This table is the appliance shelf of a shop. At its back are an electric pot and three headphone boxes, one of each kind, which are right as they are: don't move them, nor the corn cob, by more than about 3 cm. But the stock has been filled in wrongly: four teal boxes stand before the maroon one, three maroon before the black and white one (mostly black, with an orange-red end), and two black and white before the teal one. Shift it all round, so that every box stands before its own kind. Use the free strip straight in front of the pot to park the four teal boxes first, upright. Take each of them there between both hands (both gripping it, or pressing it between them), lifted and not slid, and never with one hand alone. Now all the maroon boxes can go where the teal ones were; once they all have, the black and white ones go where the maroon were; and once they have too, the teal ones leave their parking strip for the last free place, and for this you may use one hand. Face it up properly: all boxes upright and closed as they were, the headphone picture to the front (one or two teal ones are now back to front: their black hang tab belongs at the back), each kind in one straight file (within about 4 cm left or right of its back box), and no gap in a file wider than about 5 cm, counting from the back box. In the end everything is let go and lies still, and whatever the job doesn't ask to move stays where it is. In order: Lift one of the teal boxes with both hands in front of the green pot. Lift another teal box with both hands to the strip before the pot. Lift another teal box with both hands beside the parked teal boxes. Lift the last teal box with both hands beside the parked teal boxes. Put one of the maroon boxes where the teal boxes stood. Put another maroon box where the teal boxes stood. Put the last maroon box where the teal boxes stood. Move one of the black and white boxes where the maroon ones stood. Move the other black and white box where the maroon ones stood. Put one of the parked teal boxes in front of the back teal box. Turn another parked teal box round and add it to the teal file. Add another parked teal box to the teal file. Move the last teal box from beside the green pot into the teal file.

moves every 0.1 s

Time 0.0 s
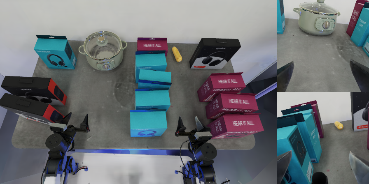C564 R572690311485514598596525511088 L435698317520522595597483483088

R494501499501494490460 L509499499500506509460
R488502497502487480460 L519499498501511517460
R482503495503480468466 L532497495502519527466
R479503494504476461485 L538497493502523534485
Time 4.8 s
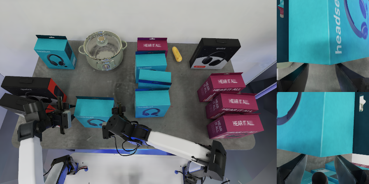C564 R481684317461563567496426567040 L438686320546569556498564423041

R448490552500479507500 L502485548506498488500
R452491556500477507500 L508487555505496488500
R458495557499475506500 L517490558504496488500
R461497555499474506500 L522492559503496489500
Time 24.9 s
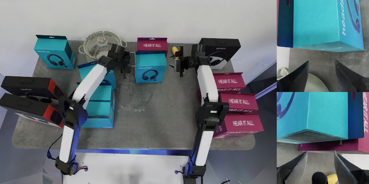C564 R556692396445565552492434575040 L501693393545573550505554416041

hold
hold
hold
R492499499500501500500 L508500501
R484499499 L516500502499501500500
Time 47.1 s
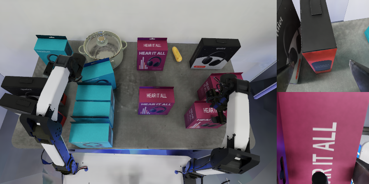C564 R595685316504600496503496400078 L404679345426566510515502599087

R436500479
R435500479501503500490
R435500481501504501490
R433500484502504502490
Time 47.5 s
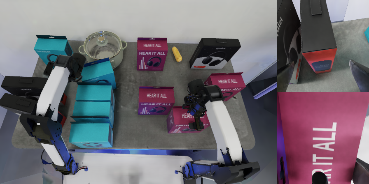C564 R569686309504600497505497400078 L404679345426566510515502599087

R432501487503504502490
R430500489504505503490
R433502494507505503490
R436502497509505503490
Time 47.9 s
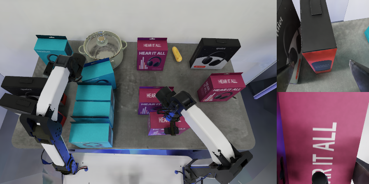C564 R543687305502600502505502400078 L404679345426566510515502599087

R452506502513504502490
R465511506515503502490
R485510515512502501490
R497506522510501501490
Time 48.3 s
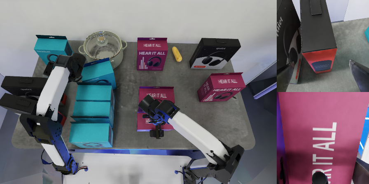C564 R531691306500599515504515401078 L404679345426566510515502599087

R502501531506501500490
R501498537503500499490
R498496542
R498495548504499500490
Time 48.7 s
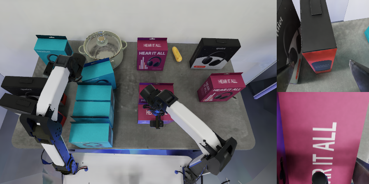C564 R532692318501599515503515401078 L404679345426566510515502599087

R498495550504499501490
R498495550504499500490
R498496542504500500490
R498496534504500500490
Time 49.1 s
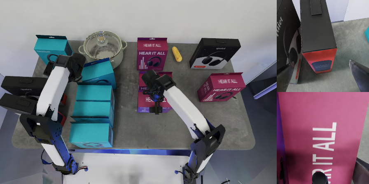C564 R531692334501599516503516401078 L404679345426566510515502599087

R499496520503500501490
R500496511503500501490
R499496506
R499496505
R499496505
R499496506
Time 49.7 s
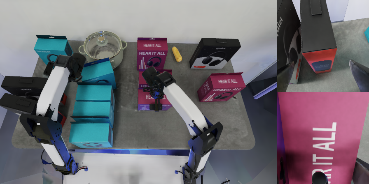C564 R532692336501599516503516401078 L404679345426566510515502599087

R499496505
R499497505
R499498504
R499498503
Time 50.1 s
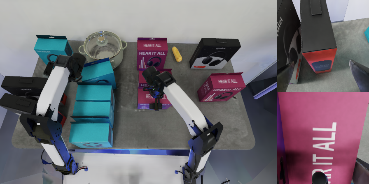C564 R531692337500598518503518402078 L404679345426566510515502599087

R500499502
hold
hold
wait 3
R501501496494500499490
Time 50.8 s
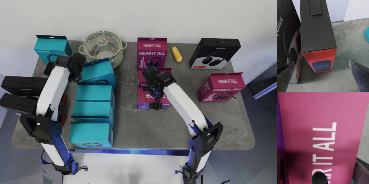C564 R531691338500598518502518402078 L404679345426566510515502599087

R502503492488499499490
R502505490484499499490
R501507486481499499490
R499509486483499500490
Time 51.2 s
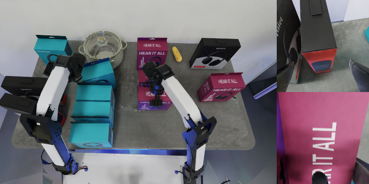C564 R531691339502600507502507400078 L404679345426566510515502599087

R498511487486499501490
R499513489489499501490
R499514490491500501490
R499510490492500501490
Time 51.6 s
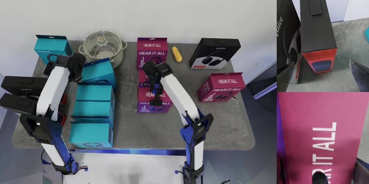C564 R532693339501600502502502400078 L404679345426566510515502599087

R498508490493500500490
R498508489493499500514
R498508489493499501510
R502497491494499504509
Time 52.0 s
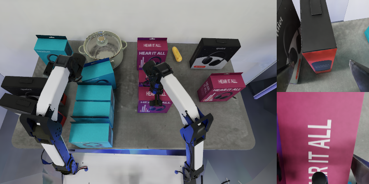C564 R532694340501600502502502400086 L404679345426566510515502599087

R507485492495499508500
R513471493498499511500
R515462493501498513500
R517460493504498512500
